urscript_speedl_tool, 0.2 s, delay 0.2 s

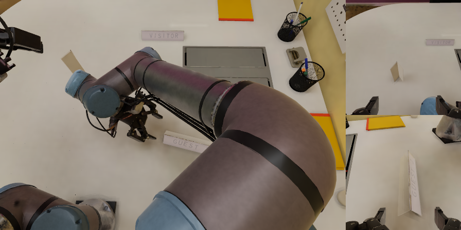R -67 686 242, 65 75 -16, -26 1 -97, 77. L -335 340 305, 0 87 49, 100 2 -2, 88. Camera 765, -1 92 39, 100 1 0

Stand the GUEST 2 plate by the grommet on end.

speedl(in_tool([0.000, -0.001, 0.000, -0.02, 0.00, 0.00]), a=5) # right
rq_move(16) # right
speedl(in_tool([0.000, 0.000, 0.000, 0.00, 0.00, 0.00]), a=5) # left
rq_move(0) # left
